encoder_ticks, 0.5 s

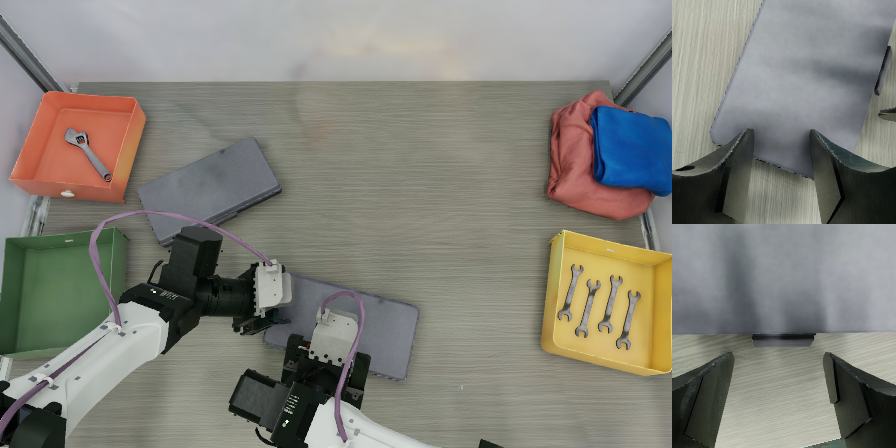R joints 68 115 76 -48 35 81, 199 10 29, 54 -17 -82, -25 -97 4, 72. L joints -20 100 51 -9 49 51, 308 82 57, 8 -83 -55, -99 -10 1, 45. Camera 135 -7 863, 37 1 -93, 1 -100 0
2824,3355,2915,1501,2443,2966,72,1824,3180,2623,1946,2609,2623,45

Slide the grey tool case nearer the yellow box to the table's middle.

2963,3410,2925,1378,2756,3210,72,1823,3184,2619,1929,2590,2617,44
